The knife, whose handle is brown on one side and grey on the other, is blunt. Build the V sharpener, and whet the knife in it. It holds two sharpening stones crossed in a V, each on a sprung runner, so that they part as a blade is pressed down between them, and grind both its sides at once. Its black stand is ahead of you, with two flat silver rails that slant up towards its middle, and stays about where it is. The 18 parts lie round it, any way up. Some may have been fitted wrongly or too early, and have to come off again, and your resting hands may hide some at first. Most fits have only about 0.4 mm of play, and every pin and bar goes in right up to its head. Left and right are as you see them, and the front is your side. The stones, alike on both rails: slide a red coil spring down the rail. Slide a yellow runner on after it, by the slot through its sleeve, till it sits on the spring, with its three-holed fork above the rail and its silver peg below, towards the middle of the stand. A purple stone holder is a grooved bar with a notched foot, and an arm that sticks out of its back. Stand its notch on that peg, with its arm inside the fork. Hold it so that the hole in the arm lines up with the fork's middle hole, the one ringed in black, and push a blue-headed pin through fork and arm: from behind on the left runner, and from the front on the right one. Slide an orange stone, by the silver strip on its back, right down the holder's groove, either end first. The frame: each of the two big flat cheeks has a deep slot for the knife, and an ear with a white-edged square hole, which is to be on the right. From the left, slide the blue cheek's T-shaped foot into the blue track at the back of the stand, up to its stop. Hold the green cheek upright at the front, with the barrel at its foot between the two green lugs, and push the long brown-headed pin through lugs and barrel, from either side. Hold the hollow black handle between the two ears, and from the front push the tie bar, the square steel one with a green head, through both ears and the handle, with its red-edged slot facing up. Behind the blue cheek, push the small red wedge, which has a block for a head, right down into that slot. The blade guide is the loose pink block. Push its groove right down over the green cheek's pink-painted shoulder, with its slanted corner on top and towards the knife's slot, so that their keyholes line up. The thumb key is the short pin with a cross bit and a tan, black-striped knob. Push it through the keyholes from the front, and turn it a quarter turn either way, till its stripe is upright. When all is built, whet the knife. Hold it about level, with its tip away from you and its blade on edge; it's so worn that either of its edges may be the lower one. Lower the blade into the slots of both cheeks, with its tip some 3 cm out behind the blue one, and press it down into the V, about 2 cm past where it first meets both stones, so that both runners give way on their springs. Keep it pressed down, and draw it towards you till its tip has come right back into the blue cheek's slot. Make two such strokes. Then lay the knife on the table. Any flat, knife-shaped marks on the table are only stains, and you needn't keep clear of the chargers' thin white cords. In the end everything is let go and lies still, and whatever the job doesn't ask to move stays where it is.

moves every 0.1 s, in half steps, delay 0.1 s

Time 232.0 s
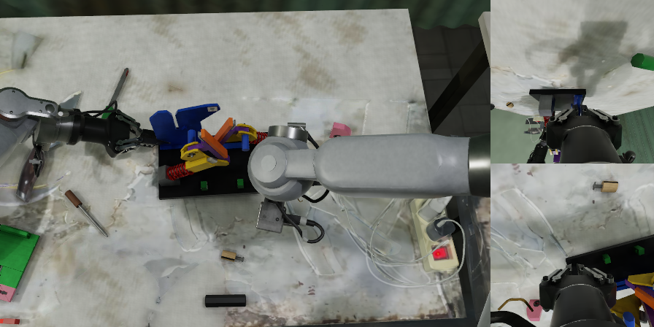C569 R517749334507596526403501523012e592632301 L464741357586551505494500600005e392643288

R500506498
R500506498
R500506498
R500506498
R500506498
R500506498
R500506498
R500506498
R500506498
R500506498 L500500498
R500506498 L501498496
R500506498 L501500494
R500506498 L499500496
R500506498
R500506498 L498502500
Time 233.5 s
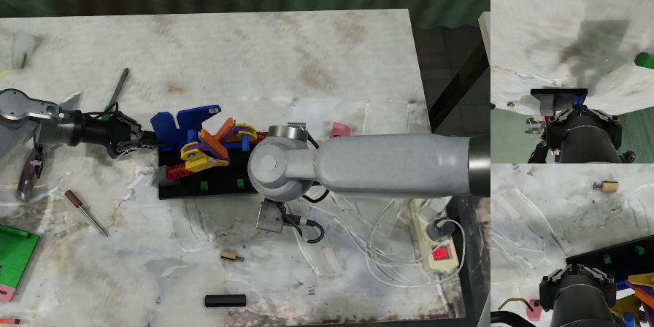C569 R517749334507596526403501523012e592632301 L464741356586551504495500600005e391643288

R500506498 L498502502
R500506498 L500502502
R500506498 L502502502
R500506498 L502500502
R500506498 L502498500
R500506498 L502498498
R500506498 L505500497
R500506498 L507502497
R500506498 L511500498
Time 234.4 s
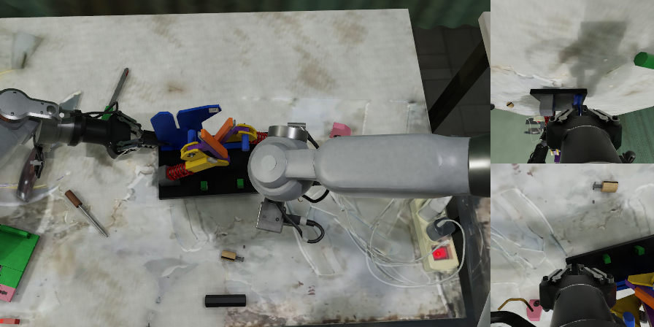C569 R517749334507596526403501523012e592632301 L464741356586551505494500600005e391643288

R500506498 L514500500
R500506498 L512500500
R500506498 L512500500
R500506498 L512500500
R500506498 L512500500
R500506498 L512500500
R500506498 L512500500
R500506498 L512500500
R500506498 L512500500
R500506498 L512500500
R500506498 L512500500
R500506498 L512500500
R500506498 L512500500
R500506498 L512500500
R500506498 L508500499
R500506498 L505500497
R500506498 L501498496
R500506498 L499498496
R500506498
R500506498
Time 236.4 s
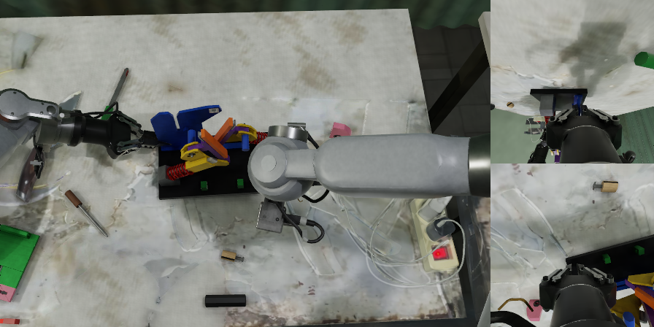C569 R517749334507596526403501523011e592632301 L464741356586551505494500600005e391642288

R500506498
R500506498
R500506498
R500506498
R500506498
R500506498
R500506498
R500506498
R500506498
R500506498
R500506498
R500506498 L500502502
R500506498
R500506498
R500506498 L502504500
R500506498 L504504501
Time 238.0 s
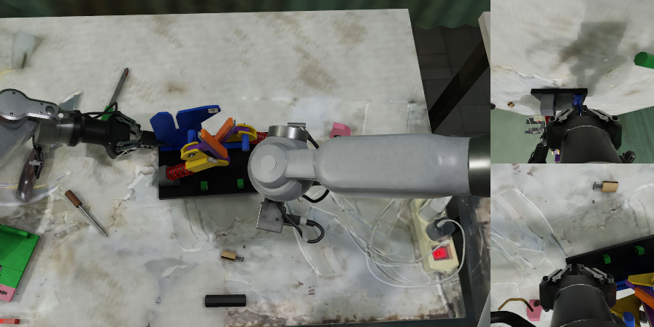C569 R517749334507596526403501523011e592632301 L464741356586551505494500600005e391642287

R500506498 L504502501
R500506498 L506500501
R500506498 L506500501
R500506498 L508502499
R500506498 L510502500
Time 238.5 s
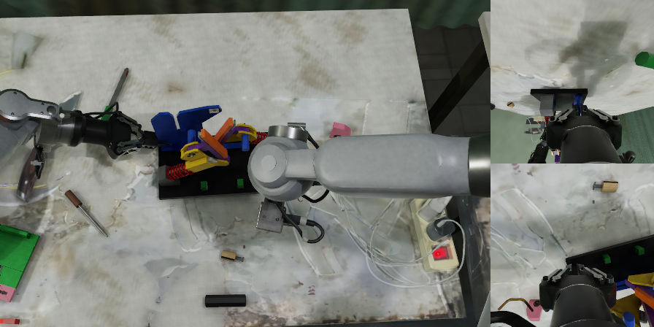C569 R517749334507596526403501523011e592632301 L465741356586551505494500600005e391643288

R500506498 L508500501
R500506498 L504500501
R500506498
R500506498
R500506498
R500506498
R500506498
R500506498
R500506498
R500506498
R500506498
R500506498
R500506498
R500506498 L508500499
R500506498 L516500501
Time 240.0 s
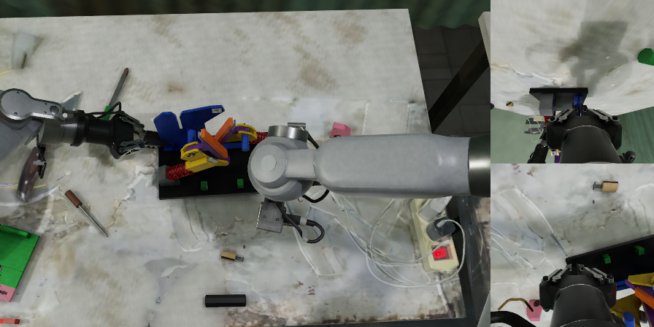C569 R517749334507596526403501523011e592632301 L466741356586551505494500600005e392642288

R500506498 L522500502
R500506498 L524500502
R500506498 L524500502
R500506498 L524500502
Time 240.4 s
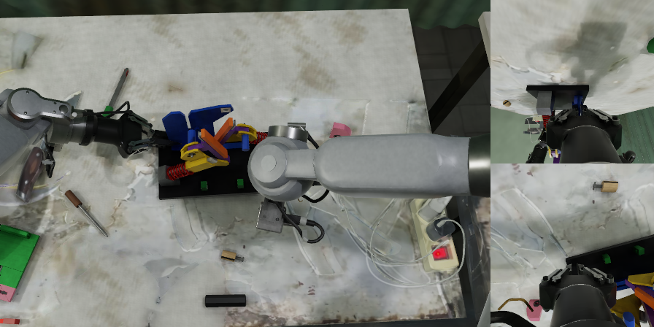C569 R517749334507596526403501523011e592632301 L470741356586551505495500600005e393642289

R500506498 L522500502
R500506498 L522500502
R500506498 L522498502
R500506498 L522498502
